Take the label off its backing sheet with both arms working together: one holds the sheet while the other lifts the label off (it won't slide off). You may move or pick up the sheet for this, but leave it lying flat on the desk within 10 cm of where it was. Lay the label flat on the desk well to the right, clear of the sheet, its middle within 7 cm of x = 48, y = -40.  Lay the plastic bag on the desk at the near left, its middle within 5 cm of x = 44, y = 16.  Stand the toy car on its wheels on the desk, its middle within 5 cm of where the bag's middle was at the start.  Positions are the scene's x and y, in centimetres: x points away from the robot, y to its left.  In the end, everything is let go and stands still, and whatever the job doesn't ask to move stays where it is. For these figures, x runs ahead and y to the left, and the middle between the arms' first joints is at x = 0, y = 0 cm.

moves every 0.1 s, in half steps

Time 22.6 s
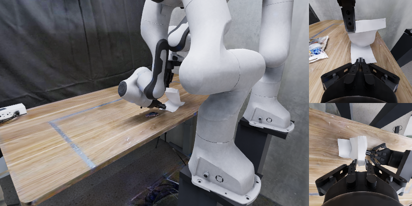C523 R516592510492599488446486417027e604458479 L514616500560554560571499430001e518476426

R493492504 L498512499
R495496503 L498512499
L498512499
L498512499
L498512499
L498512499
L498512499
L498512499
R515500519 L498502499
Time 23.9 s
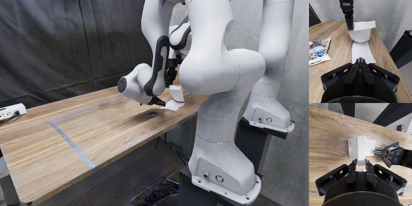C523 R522591521492599489445487418027e606458480 L513612500559554560572500430001e519474424

R539496547500502500500 L500486494496502507540
R539498551 L496496491492506512540
R544500556 L496496493490506514540
R526500533 L497494497494504507540
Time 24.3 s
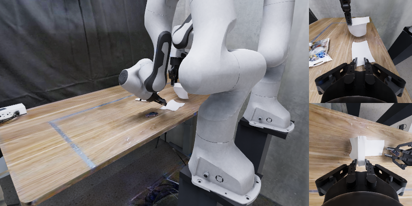C523 R531591534492599489444487418027e609457483 L513609499556561555569501428027e522470421

R525498530 L496496493493504508533
R528498539 L495498488493506510524
R547498561 L495492490490506514515
R530498540 L497494495494502507506
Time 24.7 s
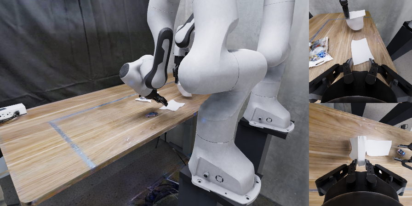C523 R538591543492599489444487418027e610458485 L511608498553568550567503425056e525468419

R521500529498502501500 L496496493493504508500
R524502538 L493498488493506510500
R544502563 L491492487490506514500
R528500539 L498492493493504508500
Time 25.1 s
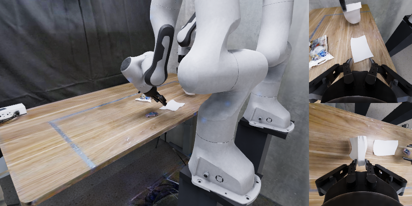C523 R545591552492599489443486419027e611458488 L510607496550574545564504423056e527466417

R517498528 L496496491493504508500
R525500536 L493496488493506510500
R544500563 L490490485490506514500
R530500540 L496492491494502507500
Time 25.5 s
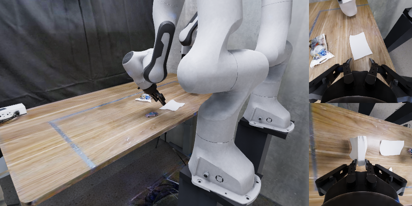C523 R552591561492599489443486419027e611459491 L508605494545580539561505421056e529464415

R518500530500500500500 L495494490494504507500
R524500538 L491496487493506510500
R544502563 L489488487490506514500
R530500540 L498490491493504508500
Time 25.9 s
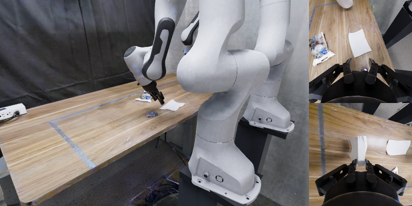C523 R558591570492599489442487419027e611460494 L507603492540585534557505418056e531462413

R518500530499502502500 L496494486493504508500
R524500538 L490496485493504510500
R544500563 L490488485490506514500
R528500539 L496492491494504507500
